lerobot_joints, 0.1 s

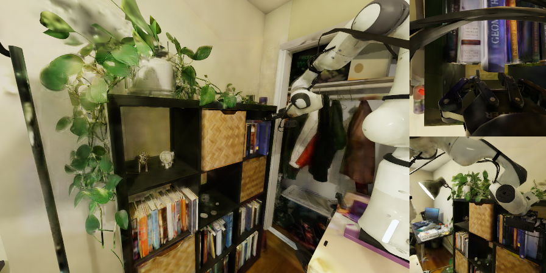R joints -38 4 4 -125 113 146 -130, 610 -321 -107, 93 0 -37, 0 100 1, 49. Camera 66 683 -46, 77 -61 -19, -61 -79 2
{"j1.pos": -37.8, "j2.pos": 3.8, "j3.pos": 4.2, "j4.pos": -124.9, "j5.pos": 113.0, "j6.pos": 146.0, "j7.pos": -130.3, "grip.pos": 55}

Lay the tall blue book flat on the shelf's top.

{"j1.pos": -38.8, "j2.pos": 8.3, "j3.pos": 3.8, "j4.pos": -127.4, "j5.pos": 120.2, "j6.pos": 141.5, "j7.pos": -141.2, "grip.pos": 55}
